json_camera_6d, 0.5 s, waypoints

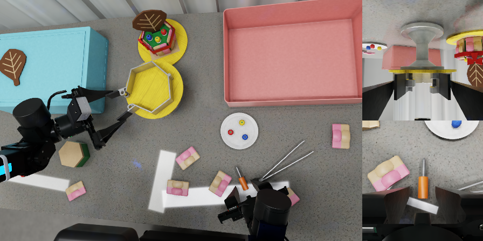R 165 171 676, -1 -31 95, 90 -42 -13, 41. L -169 -34 668, 89 -39 25, -44 -87 21, 83. Camera 726, -21 -13 -97
{"right": {"position": [0.165, 0.171, 0.676], "rotation": [-0.444, -0.850, -0.283, 0.896, -0.423, -0.133], "gripper": 0.041}, "left": {"position": [-0.169, -0.034, 0.668], "rotation": [-0.137, 0.293, 0.946, -0.438, -0.875, 0.207], "gripper": 0.083}}

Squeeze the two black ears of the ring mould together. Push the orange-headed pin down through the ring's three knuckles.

{"right": {"position": [0.166, 0.171, 0.677], "rotation": [-0.442, -0.854, -0.274, 0.897, -0.421, -0.134], "gripper": 0.000}, "left": {"position": [-0.169, -0.034, 0.668], "rotation": [-0.136, 0.295, 0.946, -0.439, -0.874, 0.209], "gripper": 0.000}}
